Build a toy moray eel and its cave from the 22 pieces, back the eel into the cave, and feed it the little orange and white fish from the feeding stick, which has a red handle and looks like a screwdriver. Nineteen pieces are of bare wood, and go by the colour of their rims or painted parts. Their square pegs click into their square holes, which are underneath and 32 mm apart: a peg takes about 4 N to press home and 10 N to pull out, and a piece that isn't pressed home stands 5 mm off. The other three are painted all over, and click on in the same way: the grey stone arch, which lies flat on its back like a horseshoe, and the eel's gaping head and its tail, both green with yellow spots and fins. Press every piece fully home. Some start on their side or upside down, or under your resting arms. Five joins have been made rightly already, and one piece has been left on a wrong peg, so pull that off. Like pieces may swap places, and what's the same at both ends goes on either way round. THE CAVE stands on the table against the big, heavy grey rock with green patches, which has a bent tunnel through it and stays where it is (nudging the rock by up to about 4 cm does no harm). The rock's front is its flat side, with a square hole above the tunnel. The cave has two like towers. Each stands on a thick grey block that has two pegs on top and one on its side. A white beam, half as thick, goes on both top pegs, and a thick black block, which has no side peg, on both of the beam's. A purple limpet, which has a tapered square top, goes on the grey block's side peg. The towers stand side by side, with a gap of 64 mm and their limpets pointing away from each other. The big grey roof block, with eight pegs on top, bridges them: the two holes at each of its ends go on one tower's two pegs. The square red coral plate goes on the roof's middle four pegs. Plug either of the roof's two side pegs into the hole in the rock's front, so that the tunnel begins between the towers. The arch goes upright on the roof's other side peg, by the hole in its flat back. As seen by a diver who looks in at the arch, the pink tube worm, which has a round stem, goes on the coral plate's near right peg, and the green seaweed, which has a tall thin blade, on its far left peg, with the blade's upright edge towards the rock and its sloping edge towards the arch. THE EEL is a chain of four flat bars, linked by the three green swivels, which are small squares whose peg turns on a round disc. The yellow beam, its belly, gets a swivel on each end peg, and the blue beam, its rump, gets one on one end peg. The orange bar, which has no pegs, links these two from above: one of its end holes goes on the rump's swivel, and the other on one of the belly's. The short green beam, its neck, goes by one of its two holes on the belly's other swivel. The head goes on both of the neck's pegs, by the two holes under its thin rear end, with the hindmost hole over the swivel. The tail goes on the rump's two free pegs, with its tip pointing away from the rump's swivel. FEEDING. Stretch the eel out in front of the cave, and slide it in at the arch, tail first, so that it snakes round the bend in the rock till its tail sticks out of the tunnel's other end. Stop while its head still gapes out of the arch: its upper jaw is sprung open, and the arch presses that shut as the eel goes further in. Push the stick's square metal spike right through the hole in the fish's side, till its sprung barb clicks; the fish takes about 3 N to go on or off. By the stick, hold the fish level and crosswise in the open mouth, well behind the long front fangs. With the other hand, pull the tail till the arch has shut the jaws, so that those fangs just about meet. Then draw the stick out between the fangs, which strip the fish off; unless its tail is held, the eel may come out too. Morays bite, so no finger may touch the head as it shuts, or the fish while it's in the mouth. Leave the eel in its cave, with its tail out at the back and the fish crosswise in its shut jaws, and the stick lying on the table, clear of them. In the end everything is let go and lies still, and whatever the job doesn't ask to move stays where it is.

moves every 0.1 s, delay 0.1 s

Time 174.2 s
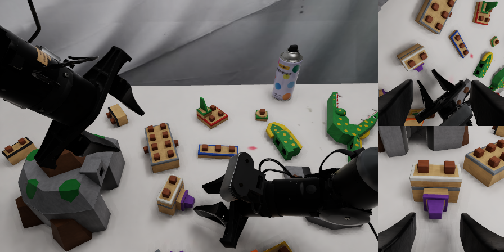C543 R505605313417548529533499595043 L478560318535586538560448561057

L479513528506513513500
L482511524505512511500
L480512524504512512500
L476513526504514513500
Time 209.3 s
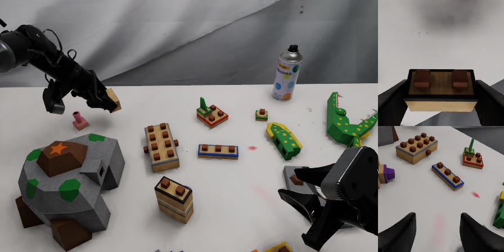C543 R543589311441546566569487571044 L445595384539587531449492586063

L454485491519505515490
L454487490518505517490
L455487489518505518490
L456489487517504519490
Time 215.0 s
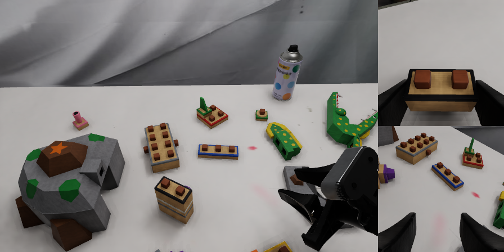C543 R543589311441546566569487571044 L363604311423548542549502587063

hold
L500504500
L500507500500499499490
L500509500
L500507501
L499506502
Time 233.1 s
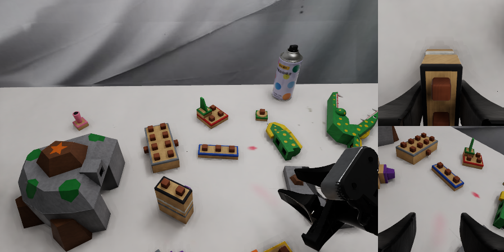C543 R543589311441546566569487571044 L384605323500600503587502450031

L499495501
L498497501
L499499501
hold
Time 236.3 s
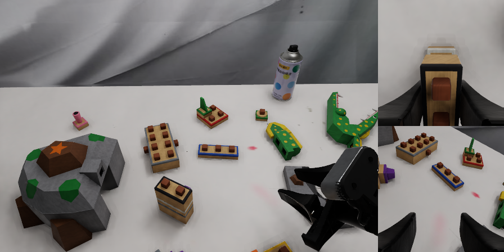C543 R543589311441546566569487571044 L384604322500600503587502451031

L500499502
hold
hold
hold
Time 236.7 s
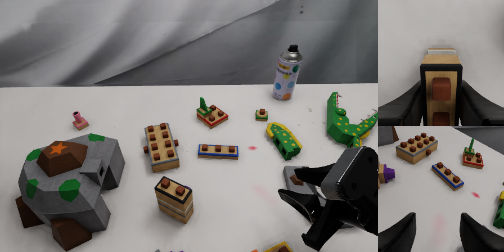C543 R543589311441546566569487571044 L384604323500600503587502451031

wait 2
L499500499
L499501498
L499502498
L499502498
L499503498
L499504498
L500505497
L500505497
L499505498
L500506497
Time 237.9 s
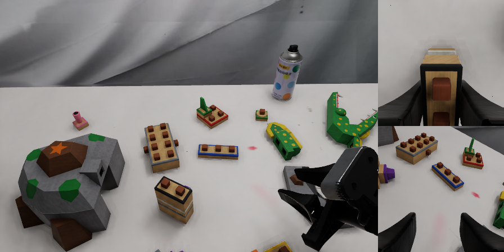C543 R543589311441546566569487571044 L384604323500600503587502451031

L500506497
L500506497
L500507497
L500507497
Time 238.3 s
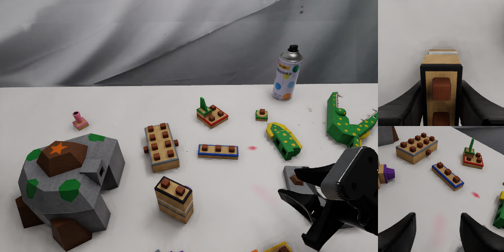C543 R543589311441546566569487571044 L383605323499600503587502451031

L500507496
L500507496
L500507497
L500507496
L500507496
L500506497
L500506497
L500506497
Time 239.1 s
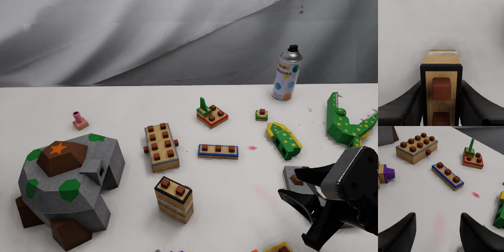C543 R543589311441546566569487571044 L383605323499600504587503451031

L501506497
L501506497
L501506498
L501506498
L501505497
L500505497
L500506497
L501501497
L501497497
L501494497
L501492497
L501492497
L500493498
L500493498
L500493499
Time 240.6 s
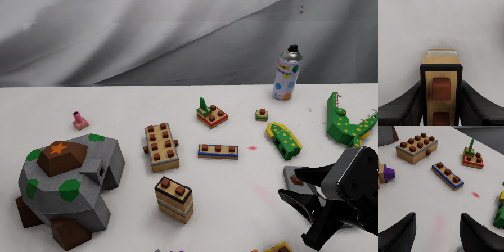C543 R543589311441546566569487571044 L384605323499600504587502451031

L500493499
L500492499
L500493500
L499493501
L499495502
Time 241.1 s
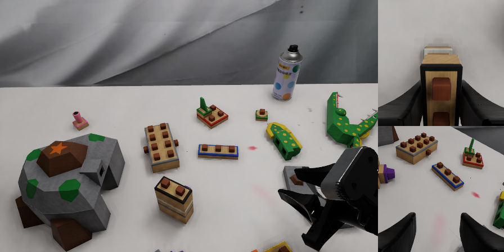C543 R543589311441546566569487571044 L384604322500600502587501451031

L499497502
L499499501
hold
hold
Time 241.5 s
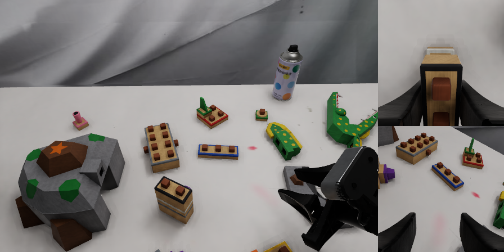C543 R543589311441546566569487571044 L384603323500600503587502451031

hold
L500501500
L500502500
L500503500
L500504500501500500490
L500505500
L500505500
L501506499
L501506498
L501507498
L501508497
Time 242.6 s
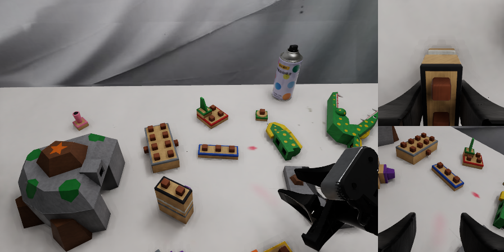C543 R543589311441546566569487571044 L384603323499600504587502451031

L501508498
L501508497
L501509497
L501510497
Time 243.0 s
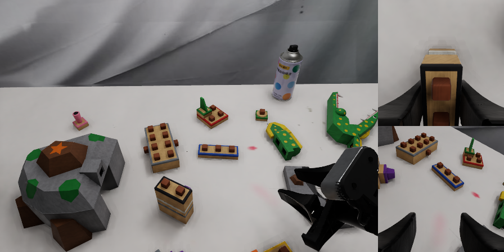C543 R543589311441546566569487571044 L384604323499600504587503451031

L501510497
L501511497
L501510497
L501509497
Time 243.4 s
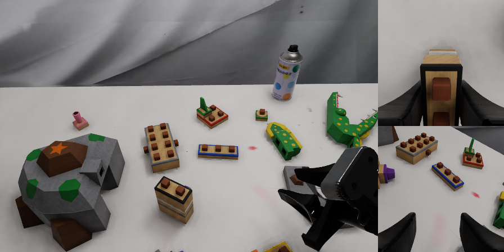C543 R543589311441546566569487571044 L384604323499600505587503451031

L501509497
L501508497
L501508497
L501507497
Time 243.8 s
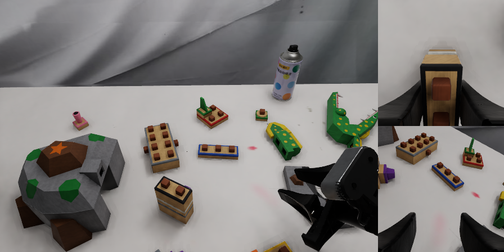C543 R543589311441546566569487571044 L384605323499600504587503451031

L501506498
L501502499
hold
hold
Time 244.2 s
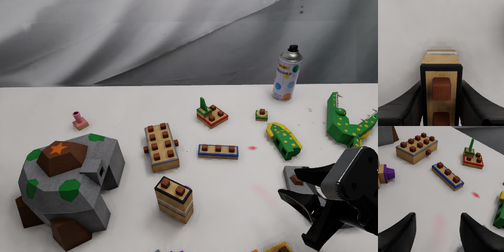C543 R543589311441546566569487571044 L384606322500600504587502451031

L502507496498500498490
L504514493495500497490
L505519490494500497490
L507524487492500496490
L506522488493500496490
L506518488493500497490
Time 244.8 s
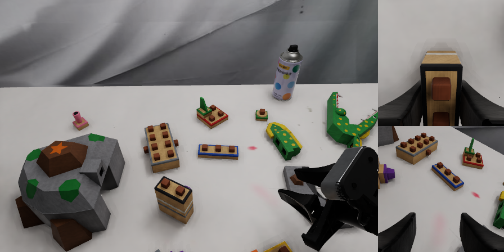C543 R543589311441546566569487571044 L384608322501600503587501451031

L506518488493500497490
L506518488493500497490
L506518488493500497490
L504510493496500498490
L501502498499500500490
L501499500500500500490
L500497501501500501490
L500498500
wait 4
L501489500
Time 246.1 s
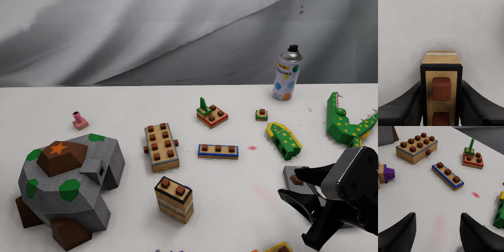C543 R543589311441546566569487571044 L384608322500600504587502451031

L501479500
L508462501500498500490
L514447504500497500490
L526440515503493501490
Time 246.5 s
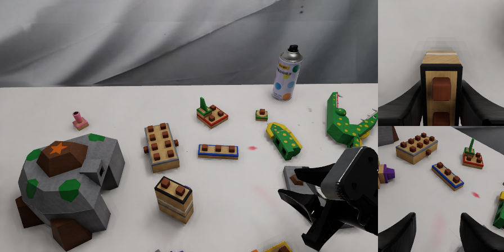C543 R543589311441546566569487571044 L385602322500600504588501452031

L536441523506490502490
L543445530510488502490
L546449534513487502490
L549451533514486500490
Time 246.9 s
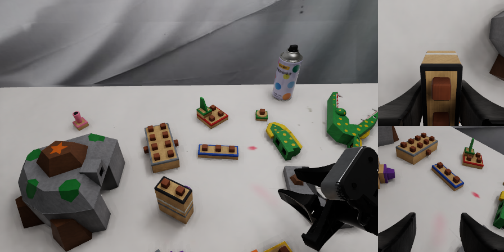C543 R543589311441546566569487571044 L396585330497599510592506461031

L553453531515486498490
L549460524513487497490
L544466518511489496490
L540469514509490496490
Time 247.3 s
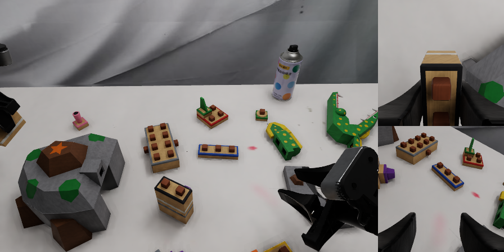C543 R543589311441546566569487571044 L414573340496597523597509477031

L528475510507493497490
L530477507506493496490
L534477505506493495490
L540475505507492494490
